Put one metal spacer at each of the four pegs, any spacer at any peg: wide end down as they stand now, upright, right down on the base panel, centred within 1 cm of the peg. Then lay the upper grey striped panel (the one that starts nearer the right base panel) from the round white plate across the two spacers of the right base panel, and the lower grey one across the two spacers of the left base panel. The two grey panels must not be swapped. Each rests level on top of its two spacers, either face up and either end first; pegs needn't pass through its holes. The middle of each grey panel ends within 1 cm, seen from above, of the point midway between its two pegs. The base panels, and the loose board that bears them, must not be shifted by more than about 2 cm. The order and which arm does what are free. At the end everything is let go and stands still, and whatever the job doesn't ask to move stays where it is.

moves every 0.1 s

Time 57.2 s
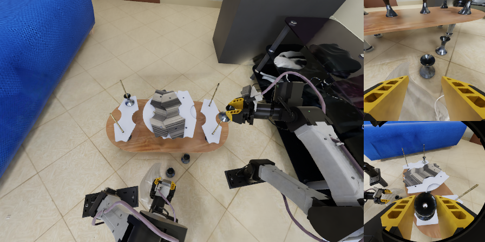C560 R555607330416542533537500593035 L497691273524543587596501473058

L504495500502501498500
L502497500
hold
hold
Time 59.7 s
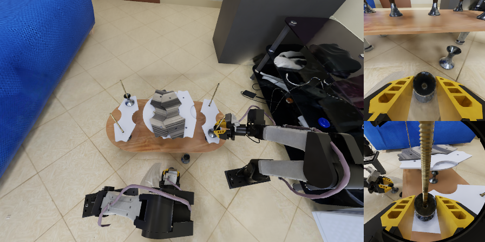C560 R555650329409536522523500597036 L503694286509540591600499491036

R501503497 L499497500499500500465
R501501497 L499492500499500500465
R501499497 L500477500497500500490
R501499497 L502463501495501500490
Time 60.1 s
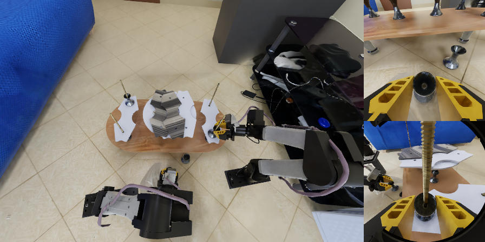C560 R555651329409536521523500597036 L500691286506541591599505491036

R501499498 L510466500496501495490
R501499498500500502523 L511465501495502495490
R501499498500500502523 L503464503493503499490
R500499498500500502520 L502464504493503499490
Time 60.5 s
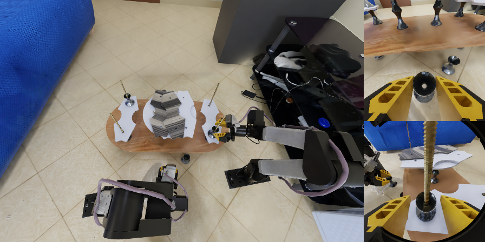C560 R555650329409535521523501597057 L500680288507546589599503490036

R502498499 L504461505493504498490
R504498499 L499462505493506500490
R504498500 L498466505494505500490
R508493501 L498465505494506500490
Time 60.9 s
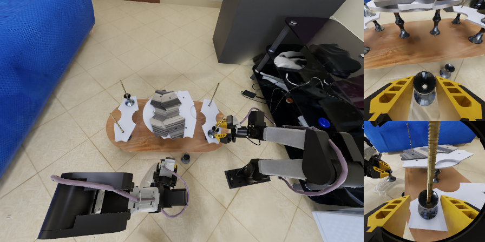C560 R556651327408534520523504597057 L498668290510551586599503487035

R511489501 L495465506493507501490
R511485506506500498500 L496468506494506499490
R510481507509501495500 L496467507495507498490
R511480505507504493500 L491468508494508500490
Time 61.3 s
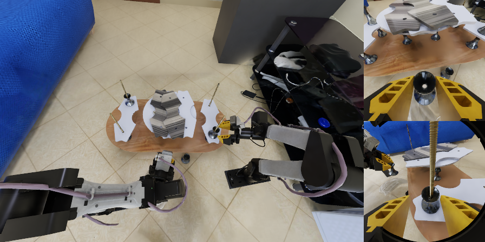C560 R560648325409535521525508597057 L494657293512555582599503484035

R511483505506505492500 L491469507495508500490
R509486503503508490500 L492468507495509499490
R508488500500511488500 L489468507495510499490
R507489497497513488500 L489464509495510497490
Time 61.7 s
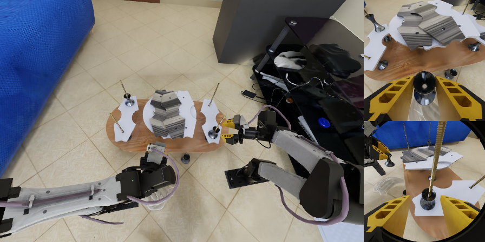C560 R562642324413540530532499595057 L487648297514560579598504480035

R505496493492515488500 L490461509496511496490
R502501489489515488500 L491460509497512497490
R501503488488516489500 L492455510498513495490
R503505493489513492500 L501463506500512495490
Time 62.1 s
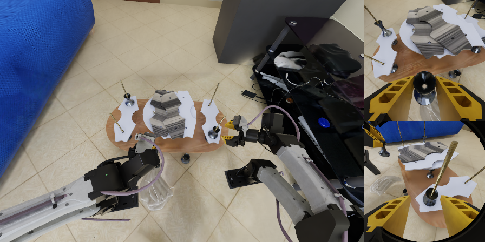C560 R561638320421548537541497591057 L478640301516563576597503477035

R503507494489515492500 L500464506500513495490
R501507492490515491500 L494463507500512495490
R500505491491515491500 L490460508501511494490
R500507494491518491500 L491455508504513493490
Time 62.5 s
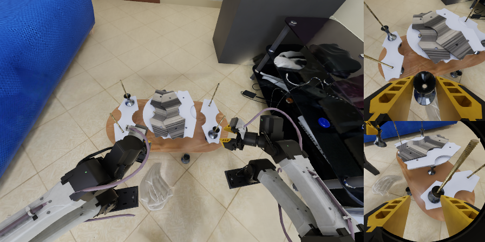C560 R559639316427556539547500588057 L471633305518566573596502474035

R499509495491520491500 L489456508504515494490
R502508499493519492500 L495462505504514495490
R503510504494522493500 L497460505506516495490
R500511505495523493500 L493459505506516495490
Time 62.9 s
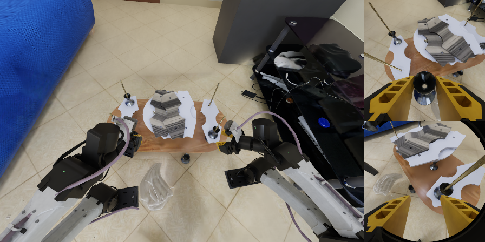C560 R555641311434563540554503584057 L462626308521566572596501471035

R501508506497520495500 L497463504507514495490
R500509509498523495500 L498461504509516495490
R495513509499524495500 L493462505508516495490
R488518505500525495500 L484457508509515495490
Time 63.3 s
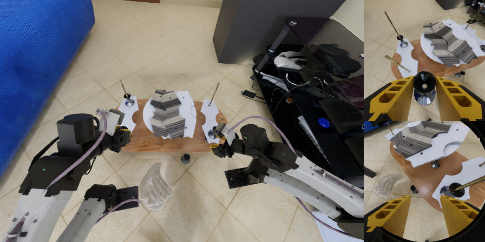C560 R549644309439567542560504580057 L453620310524565572595500469035

R489522505501529495500 L485455509512518495490
R497514509503527497500 L497461506512518496490
R498513509506528499500 L497461506514520496490
R493511506508526501500 L491459507515519496490
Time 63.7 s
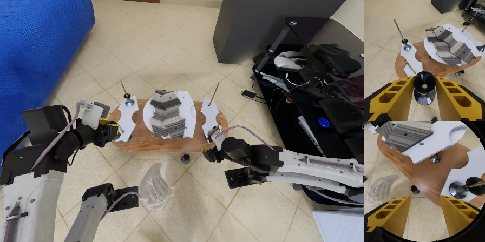C560 R543652306450571549572502570057 L444615312531564571593496463035

R493510504508523501500 L490460509516517497490
R494512503509524502500 L490460512519519496490
R489511500511524504500 L487460513520521495490
R491504502511520505500 L492461512519518496490
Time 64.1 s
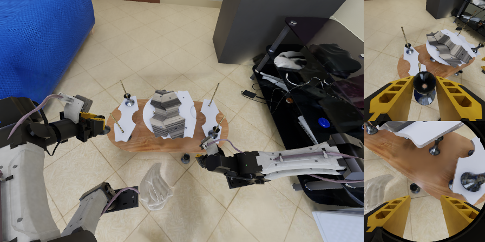C560 R540662302464573558580493559057 L435611316542559570589492454035

R487502502512520509500 L499464516521519497490
R476499499514520513500 L503466519522519496490
R474509494515520512500 L507471521519515496490
R474513494516520514500 L513477519516511497490
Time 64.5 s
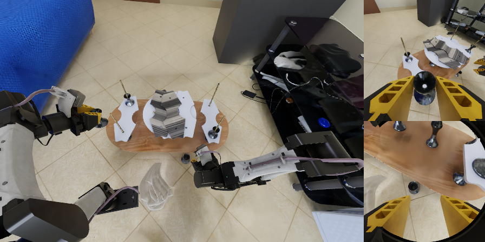C560 R537671298474569568587487547057 L432609322552550569582495442035

R474514495518519517500 L515477513513508498490
R475513496518518518500 L516481506508506496490
R478505499516514518500 L514484503506504495490
R480501501515512518500 L512484502506504496490
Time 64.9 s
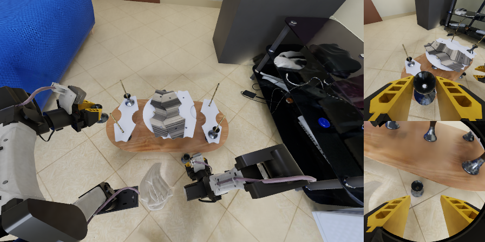C560 R532681296481560578594489532057 L433607324553547571580499440035

R483500502515509515500 L513485500505504495490
R484502501514507513500 L513486500505504495490
R486500501513505512500 L512486500505504496490
R486497501512504511500 L510487499505503497490
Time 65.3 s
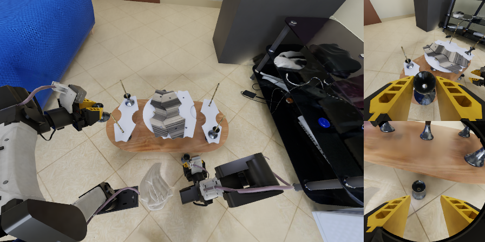C560 R530686296484554583597492524057 L434606325555545570579498439035

R487494501511502510500 L507490499504502498490
R487494501511501510500 L505493499503502499490
R488494501511501509500 L502497499
R488495501511501508500
